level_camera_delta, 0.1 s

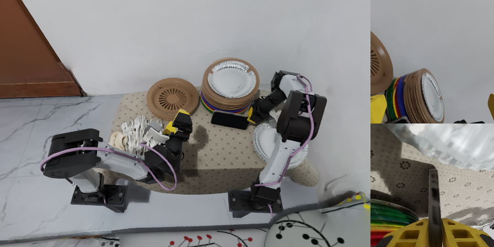R 304 767 506, -48 87 -10, -19 -21 -96, 11. L -24 594 387, 6 -6 100, 39 -92 -8, 94. Camera 1167, 1 85 53, 100 -1 0

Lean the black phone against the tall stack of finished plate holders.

R500503500500499498514 L500500500500500500501
